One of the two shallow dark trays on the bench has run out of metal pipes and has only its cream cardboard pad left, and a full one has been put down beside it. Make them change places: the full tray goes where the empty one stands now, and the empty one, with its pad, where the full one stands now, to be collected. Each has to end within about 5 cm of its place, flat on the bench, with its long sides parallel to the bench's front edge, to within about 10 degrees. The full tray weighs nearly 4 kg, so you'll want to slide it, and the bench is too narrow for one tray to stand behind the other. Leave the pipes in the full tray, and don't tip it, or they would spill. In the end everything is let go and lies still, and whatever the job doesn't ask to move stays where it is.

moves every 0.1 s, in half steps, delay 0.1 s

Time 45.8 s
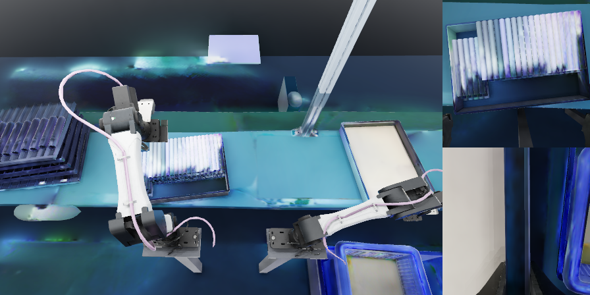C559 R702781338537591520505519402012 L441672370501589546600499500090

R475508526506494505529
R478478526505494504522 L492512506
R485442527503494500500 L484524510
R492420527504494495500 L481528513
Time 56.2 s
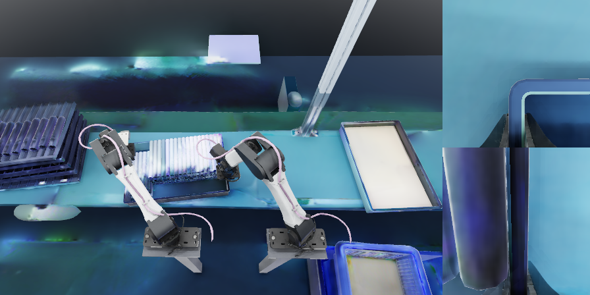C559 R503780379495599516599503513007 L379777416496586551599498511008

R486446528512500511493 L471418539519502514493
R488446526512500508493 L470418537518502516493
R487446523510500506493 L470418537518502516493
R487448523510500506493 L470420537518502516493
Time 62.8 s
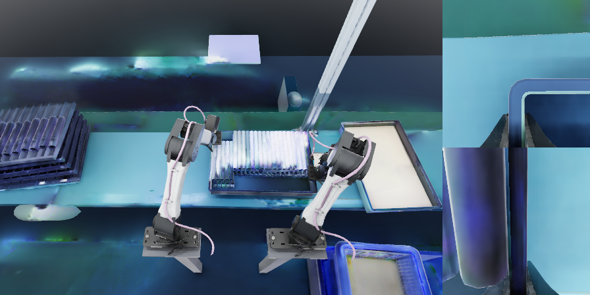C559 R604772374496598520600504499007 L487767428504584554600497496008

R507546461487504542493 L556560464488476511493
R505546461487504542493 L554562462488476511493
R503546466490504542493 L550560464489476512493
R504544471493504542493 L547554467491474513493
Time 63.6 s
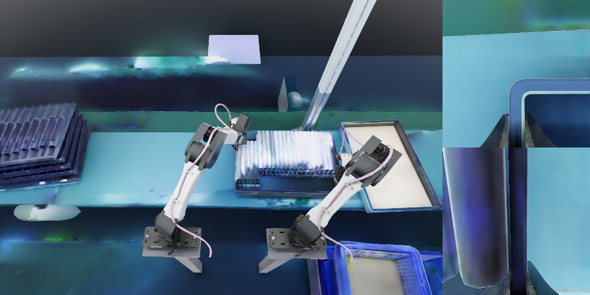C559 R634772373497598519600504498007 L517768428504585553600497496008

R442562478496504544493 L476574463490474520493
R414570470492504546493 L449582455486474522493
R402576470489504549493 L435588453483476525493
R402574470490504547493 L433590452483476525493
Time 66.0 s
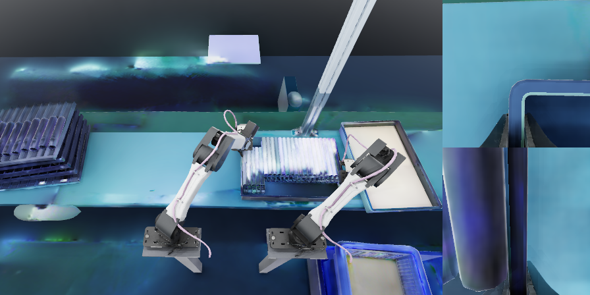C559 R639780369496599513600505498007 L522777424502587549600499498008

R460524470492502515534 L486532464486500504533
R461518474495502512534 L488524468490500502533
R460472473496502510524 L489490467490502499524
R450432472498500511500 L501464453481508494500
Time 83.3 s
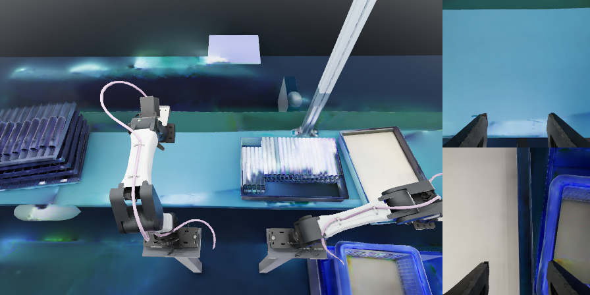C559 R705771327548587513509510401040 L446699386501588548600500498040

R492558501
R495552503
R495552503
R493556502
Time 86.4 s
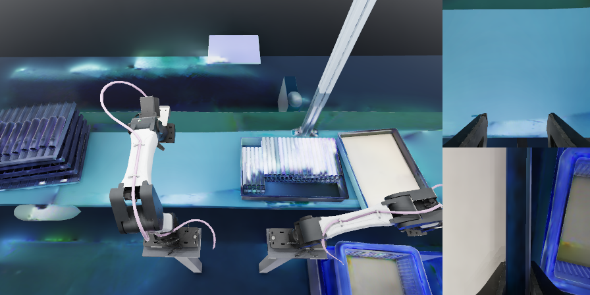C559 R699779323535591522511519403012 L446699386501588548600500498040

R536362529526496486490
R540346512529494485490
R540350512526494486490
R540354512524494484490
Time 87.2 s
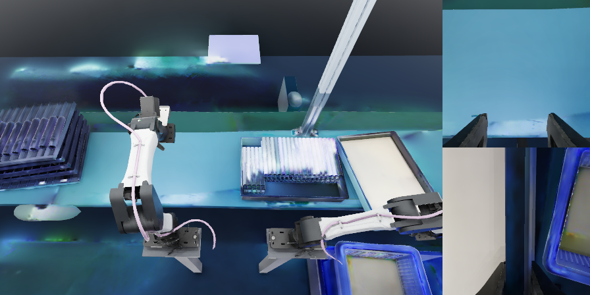C559 R699772319529592528513525404013 L446699386501588548600500498040

R539350526531498482490
R539352540533498481490
R541352541533500481490
R541352544531500480490
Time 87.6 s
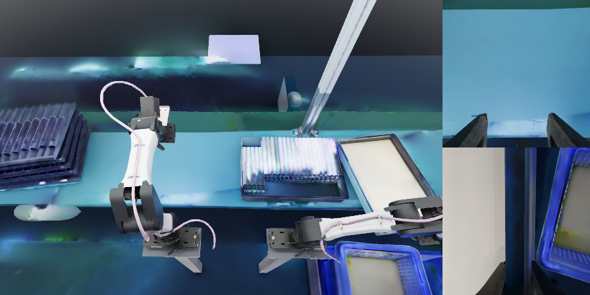C559 R699771316527592528513525404013 L446699386501588548600500498040

R541356544533498478490
R545364545531498477490
R546368517533496478490
R539382495536492483490
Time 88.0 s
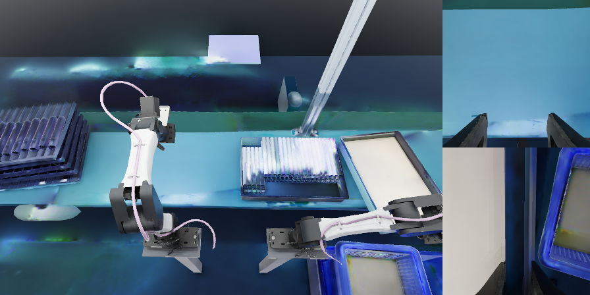C559 R701762316529591528513525404013 L446699386501588548600500498040

R522410474535488491490
R506440466530484497490
R493464472523482499490
R483482501520480502490
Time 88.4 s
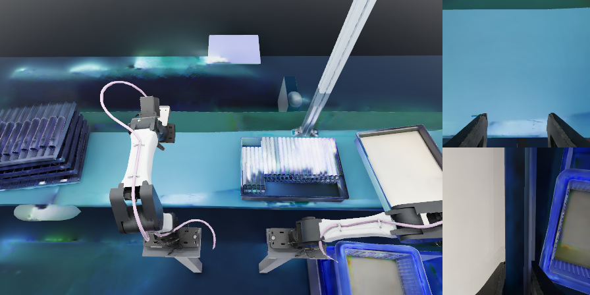C559 R708749306536587533513530406013 L446699386501588548600500498041

R480496514521480503490
R479500527523480504490
R482500527524480505490
R487502523526484504490
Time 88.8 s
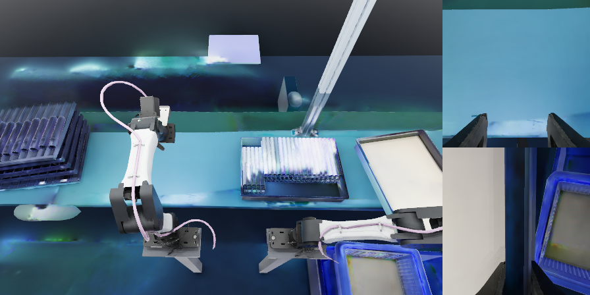C559 R708747301536588532516528405013 L446699386501588548600500498041

R487506521527486505490
R484518518529488507490
R478526516526488510490
R477532517525488511490
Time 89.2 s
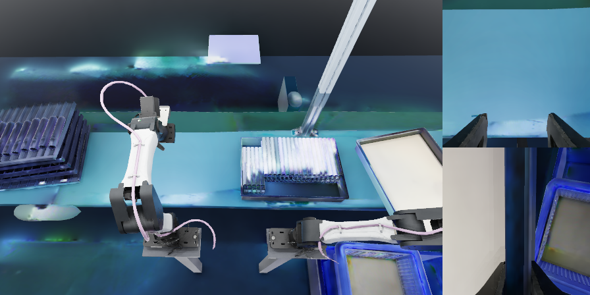C559 R710742299538587533520527406013 L446699386501588548600500498041

R476536527526488512490
R475538534526488512490
R474538539526488512490
R476536540528490511490
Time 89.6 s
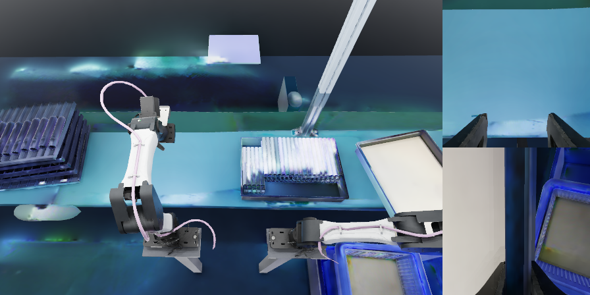C559 R710742296537587533520527406013 L446699386501588548600500498041

R476534540528490511490
R476534540528490511490
R477532538528492511490
R481520534523492510490
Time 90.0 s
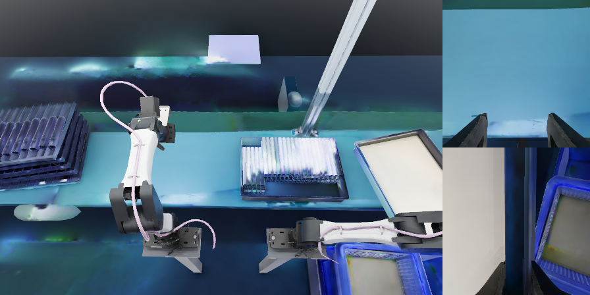C559 R709745298535587535521530407013 L446699386501588548600500498041

R486506528519494506490
R490492526517494502490
R497482524518494497490
R499480523517494496490
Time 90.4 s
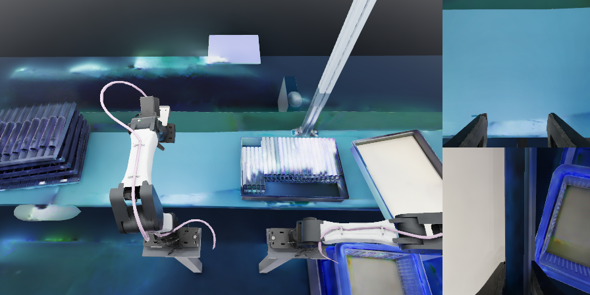C559 R707749298531587537520532408013 L446699386501588548600500498041

R499480526517494496490
R499480526517494496490
R499482526517494496490
R499480526517494496490
R475484544518482500490
R449486561523468504490
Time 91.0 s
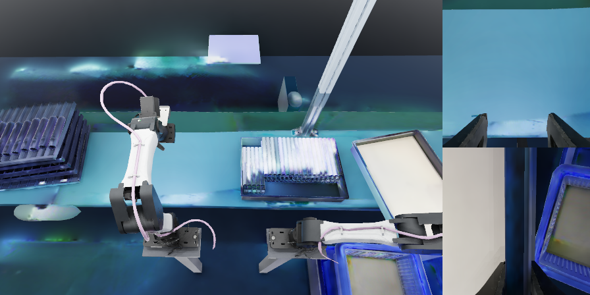C559 R707749298531587537520532408013 L446699386501588548600500498041

R442486566523466504490
R430480574526460507490
R422468583527456508490
R429456584527458505490
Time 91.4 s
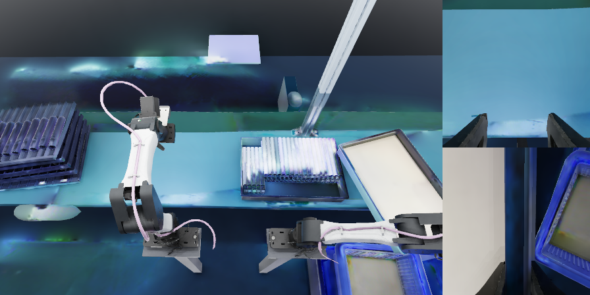C559 R700754301523588542529535411013 L446699386501588548600500498041

R418452590529456509490
R404454594529454515490
R406458583530460518490
R391464582529458525490
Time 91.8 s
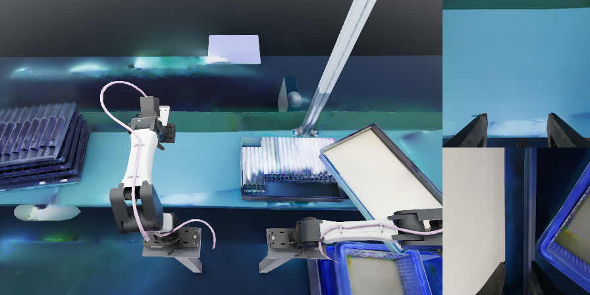C559 R694752309515586548547537420013 L446699386501588548600500498041

R378468582527456529490
R382468574525462532490
R367468575522462535490
R358466577522460538490
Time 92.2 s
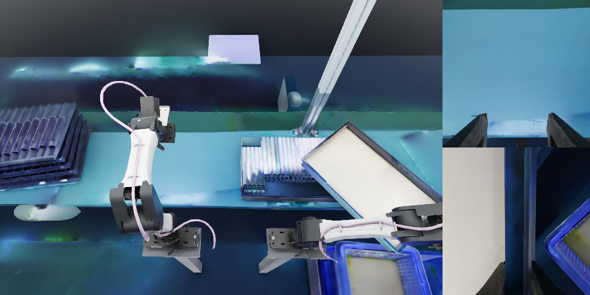C559 R687751316504585552562539431013 L446699386501588548600500498041

R371466562521470540490
R375468555520474541490
R365470554517474544490
R347472560513470549490
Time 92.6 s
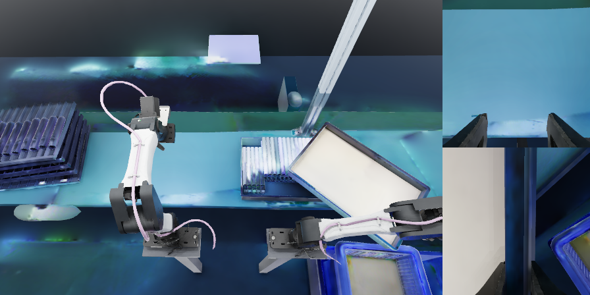C559 R680750322496584554573539443013 L446699386501588548600500498041

R357472550512476550490
R354472551510476552490
R346472551508476552490
R357474539506482553490
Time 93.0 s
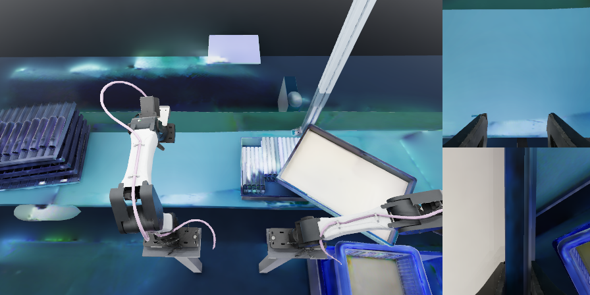C559 R673750329489584553580540454013 L446699386501588548600500498041

R348472545505480552490
R346474551502478552490
R355476538501484554490
R354476545499482552490
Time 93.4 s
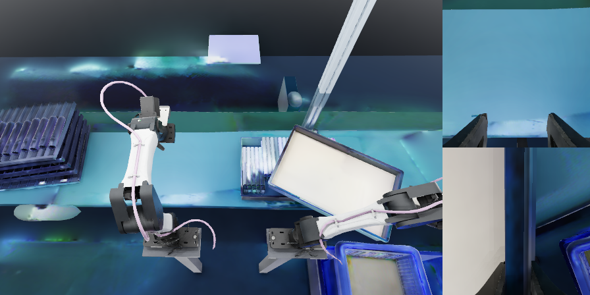C559 R665749335482583552584540464013 L446699386501588548600500498041

R351480548498482551490
R361480535496488553490
R358480538495486551490
R355482541493486550490
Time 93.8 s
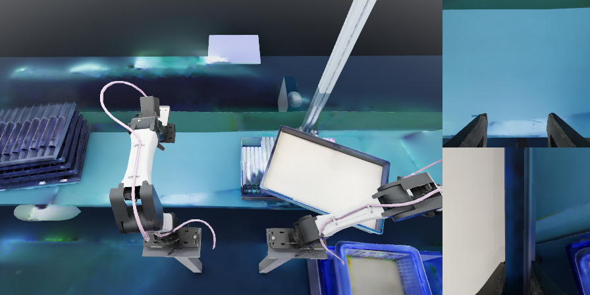C559 R658748344477583550587541473013 L446699386501588548600500498041

R344482547492484552490
R360482532492490552490
R360484529489490552490
R354486524488494550490
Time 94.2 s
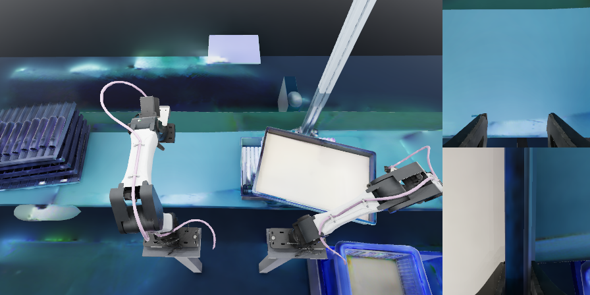C559 R651748353472583548590540483013 L446699386501588548600500498041

R343486527486492549490
R338484530486492549490
R356486515485494551490
R357488505483498549490
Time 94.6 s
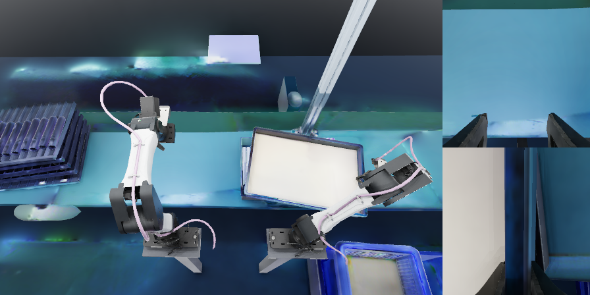C559 R641748362469584546592539491013 L446699386501588548600500498041

R351492500483500549490
R344492499482500545490
R333490502483498544490
R329492501483498544490
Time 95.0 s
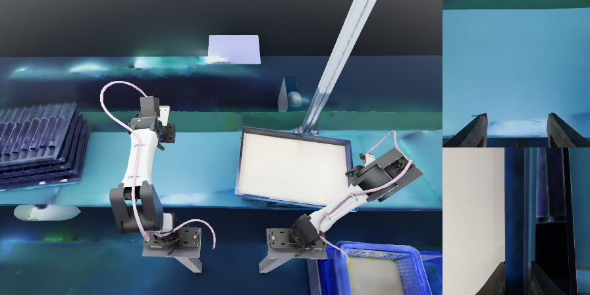C559 R630747367467583544592539495013 L446699386501588548600500498041

R335494494483500544490
R341496491483502541490
R346496493484502539490
R349496493485502538490
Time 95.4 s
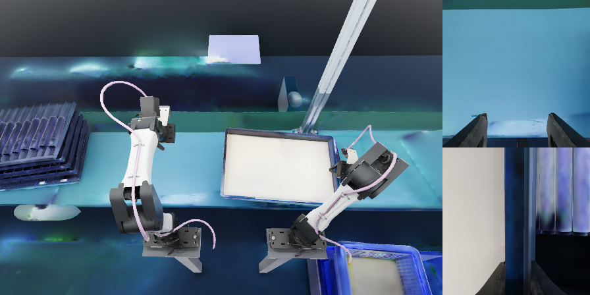C559 R614747371464584542592539500013 L446699386501588548600500498041

R352496495485502535490
R355498495487502533490
R361500495488502532490
R365502496488502529490
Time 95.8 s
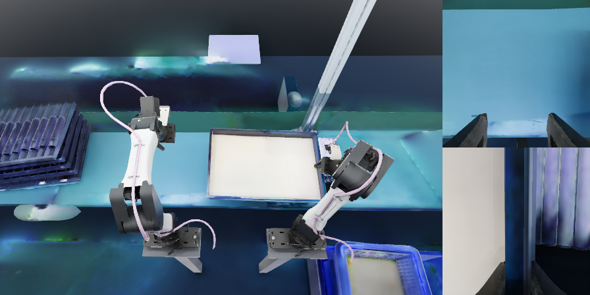C559 R598746376463583541592539504013 L446699386501588548600500498041

R369502497489502528490
R375502500489504525490
R380500504490504523490
R387500507491504519490
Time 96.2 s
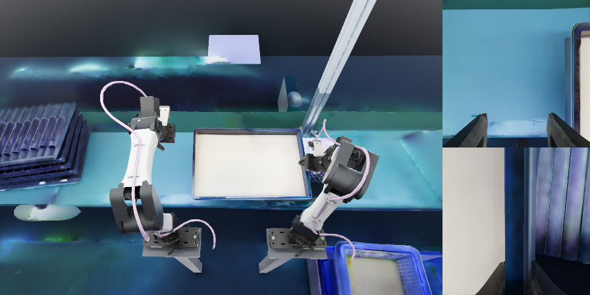C559 R582745379460582541591540509013 L446699386501588548600500498041

R396502510492506515490
R402500512495506512490
R409500516496508507490
R415500518498508506490
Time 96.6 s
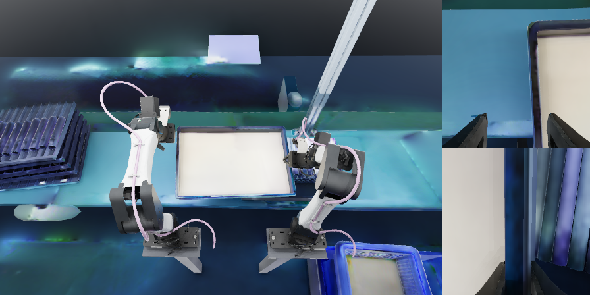C559 R565744382456581539590543512013 L446699386501588548600500498041

R418494527505510504490
R420488534507512504490
R423484539513512503490
R422476549517512505490
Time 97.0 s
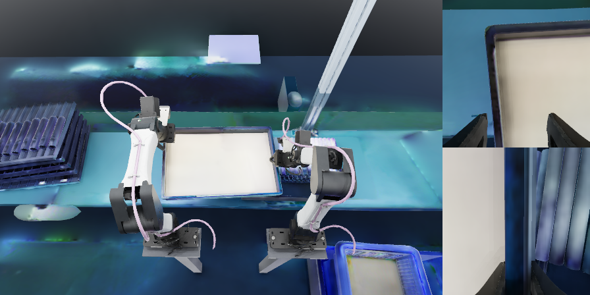C559 R551745383456582537590543512013 L446699386501588548600500498041

R423470555522512506490
R423466560524514505490
R421460566527514505490
R417456573532514506490
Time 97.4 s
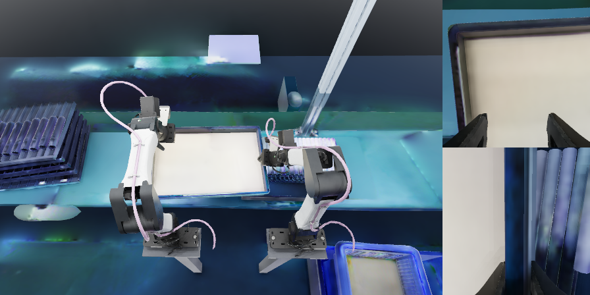C559 R538745383456582537590543512013 L446699386501588548600500498041

R417450582533514508490
R414448592536514510490
R407446602540516512490
R405444608543518514490
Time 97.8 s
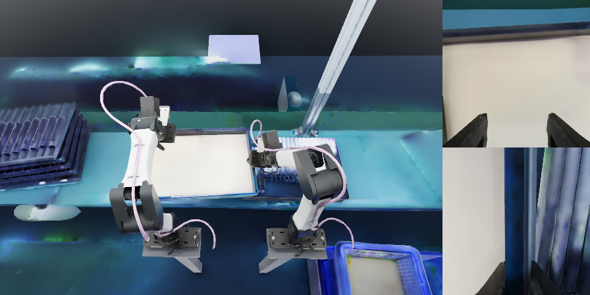C559 R527746382457584535590542511013 L446699386501588548600500498041

R402450611546518517490
R398456613549518519490
R422448613549518519490
R421444614554518521490
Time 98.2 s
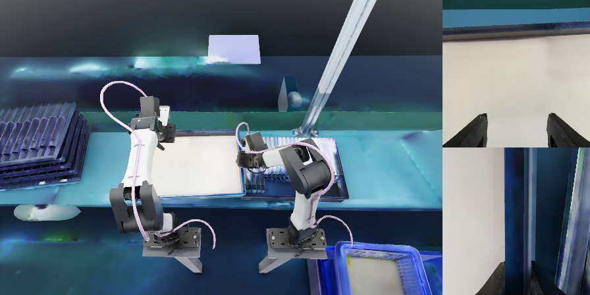C559 R515750383459585534591541509013 L446699386501588548600500498041

R439430614554516521490
R445420620555514522490
R454412619557514523490
R455408615557512523490
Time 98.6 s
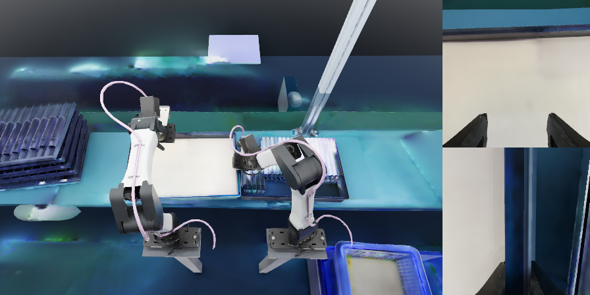C559 R512754383461586533592540507013 L446699386501588548600500498041

R455410612557512523490
R456412611555510522490
R438438608555510522490
R421466599551508524490
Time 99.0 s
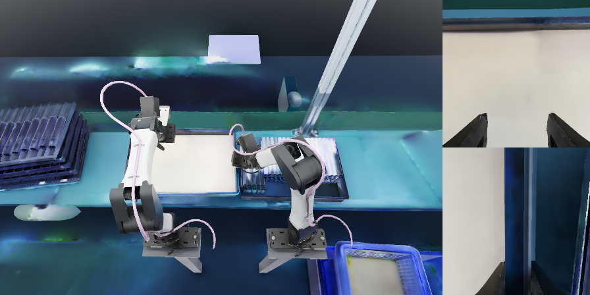C559 R511752386461584538592540507013 L446699386501588548600500498041

R412488585547508525490
R417504571542506518490
R422506567542506516490
R425500573543508514490
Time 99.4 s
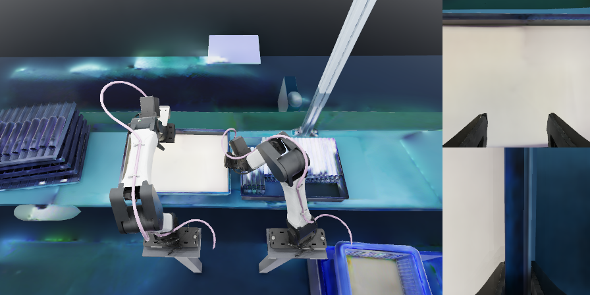C559 R503762389461583540592539507013 L446699386501588548600500498041

R442498572539510507490
R459496568533510502490
R468482567530510502490
R480486557524510497490
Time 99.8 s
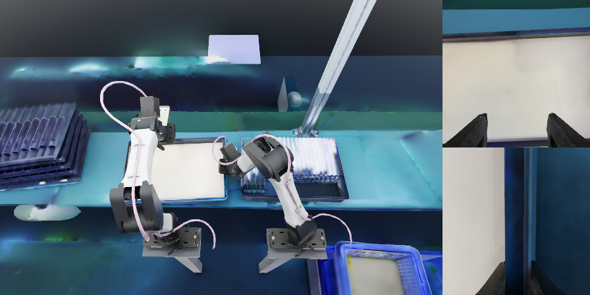C559 R499773388468587538595532507013 L446699386501588548600500498041

R486494546521510494490
R491500537518508492490
R501508533516506488490
R506504532519506487490
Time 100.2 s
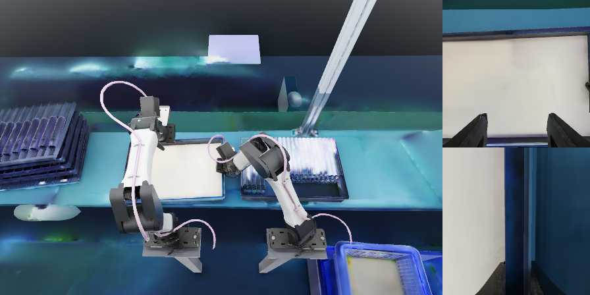C559 R497775389471589535596529504013 L446699386501588548600500498041

R509506529520504486490
R512510529522504484490
R513514527521502482490
R517518523518502479490
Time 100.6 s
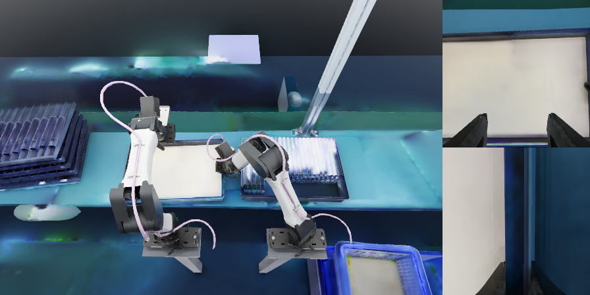C559 R496776389473590533596528503013 L446699386501588548600500498041

R522520517517502478490
R526524512515502473490
R529528509515500473490
R532526509515500473490
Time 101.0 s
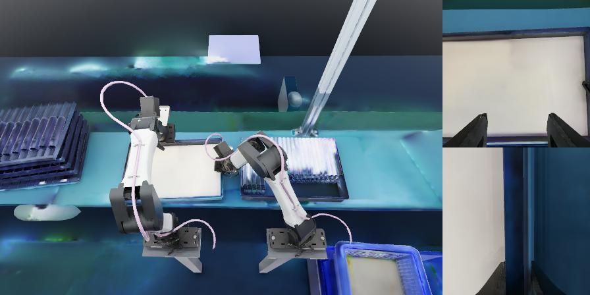C559 R495777390473591533596528502013 L446699386501588548600500498041

R533526508515500473490
R534526506515500473490
R534526506515500473490
R534526506515500473490
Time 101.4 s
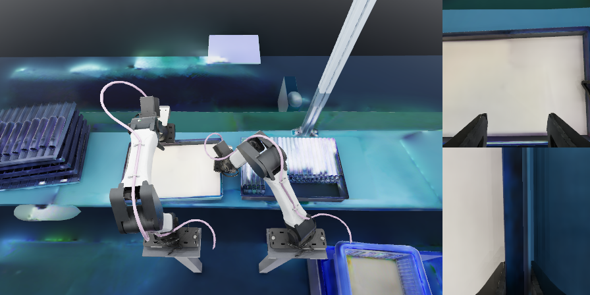C559 R495777390474591532596527502013 L446699386501588548600500498041

R534526506515500473490
R534524506515500473490
R534518506515500476490
R532512506513498479490
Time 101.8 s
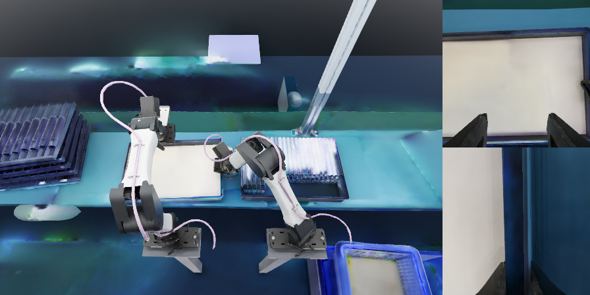C559 R495779390475591534597526501013 L446699386501588548600500498041

R530508505510498482490
R529506504509498484490
R530506502505500486490
R528506501503502487490
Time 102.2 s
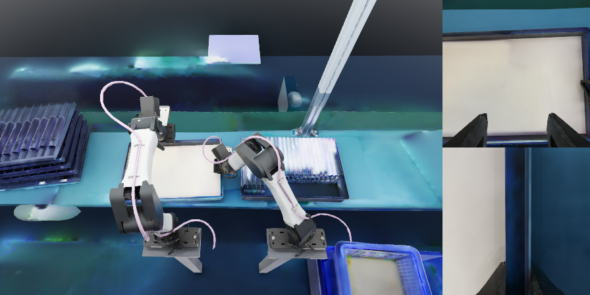C559 R495779390478590537597522504013 L446699386501588548600500498041

R527506500502502489490
R526506501501502490490
R526506501501502490490
R523504501501502490490
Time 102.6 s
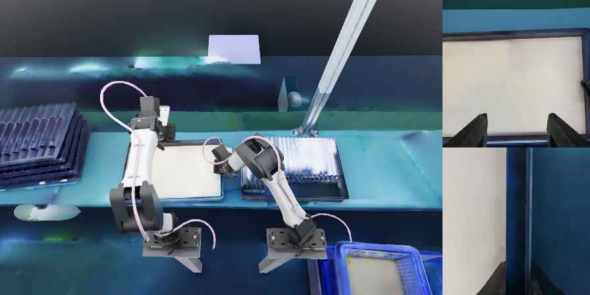C559 R496779390478590538597522504012 L446699386501588548600500498041

R512508492494504495490
R505514483487508502490
R502508486492506503528
R501502487495504503528
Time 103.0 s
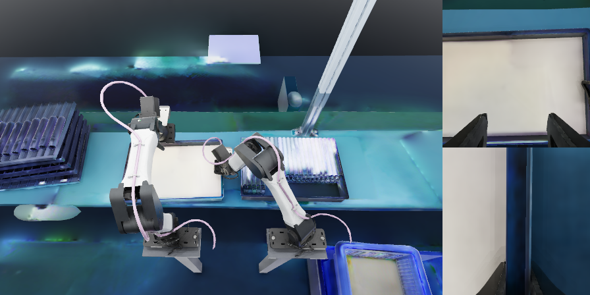C559 R496780390479590538598520504015 L446699386501588548600500498041

R498464487496504505522
R489424485494504510500
R483382485494504510500
R478360486492504509500
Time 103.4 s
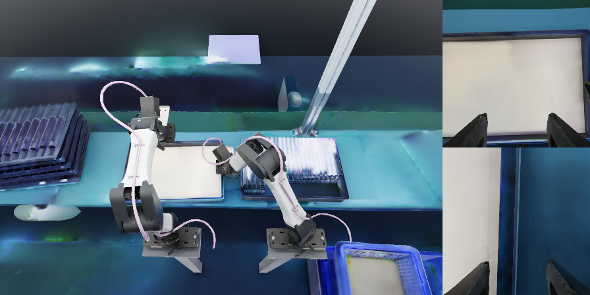C559 R499775390484590541599514507039 L446699386501588548600500498041

R479366466488504495500
R484384446483506483500
R487400436481508473500
R498406432480510469500
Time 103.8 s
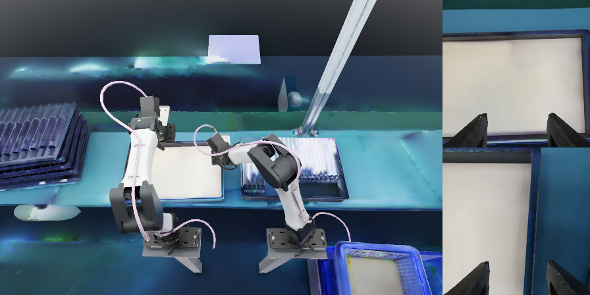C559 R495752391489588547599507511039 L446699386501588548600500498041

R509442444479514479500
R518474455480516490500
R519498463479518500500
R509504468482518505500
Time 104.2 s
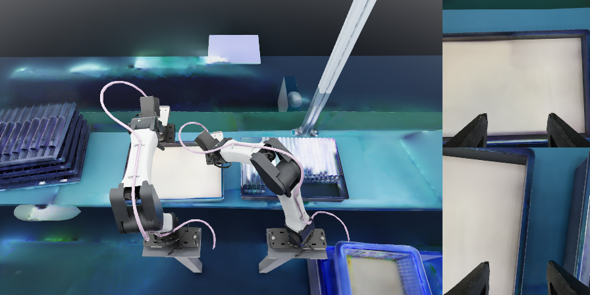C559 R495742386501589546599492513039 L446699386501588548600500498041

R498500475484516512500
R493498478485516514500
R490496484487514515500
R486494488490512515500
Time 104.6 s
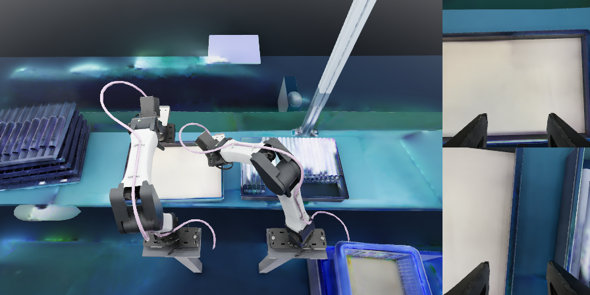C559 R497743384505590542599490511039 L446699386501588548600500498041

R487494491494510513500
R491494495496508510500
R494496498499504507500
R497498500
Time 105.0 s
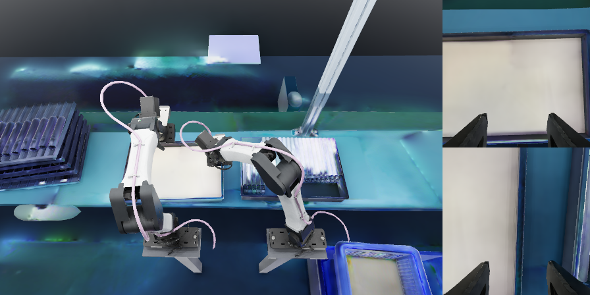C559 R496742383502592539600495507039 L446699386501588548600500498041

hold
hold
hold
hold
hold
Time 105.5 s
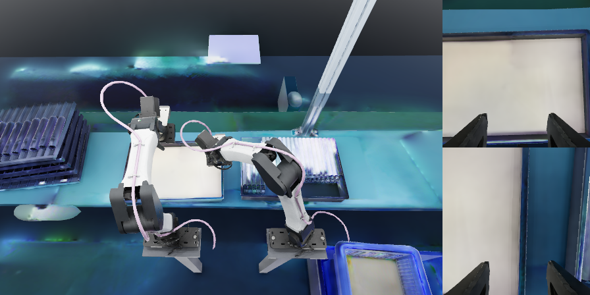C559 R495742383501592539600497506039 L446699386501588548600500498041

hold
R503502500
R504504498
R504504498
